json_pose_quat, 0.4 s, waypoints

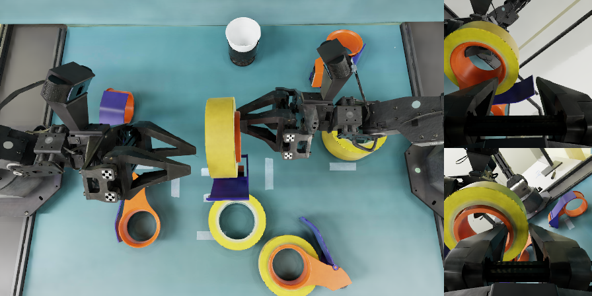R 41 -13 225, 1 100 -2, 78 -2 -63, 26. L -37 66 289, -1 -100 -2, -65 0 76, 50. Camera -135 -4 679, 28 4 -96, 1 -100 -4
{"right": {"position": [0.041, -0.013, 0.225], "rotation": [0.631, -0.645, -0.302, -0.306], "gripper": 0.026}, "left": {"position": [-0.037, 0.066, 0.289], "rotation": [0.660, 0.668, -0.251, 0.237], "gripper": 0.050}}

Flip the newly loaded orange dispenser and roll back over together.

{"right": {"position": [0.037, -0.013, 0.232], "rotation": [0.639, -0.635, -0.304, -0.310], "gripper": 0.000}, "left": {"position": [-0.022, 0.048, 0.287], "rotation": [0.689, 0.652, -0.220, 0.231]}}
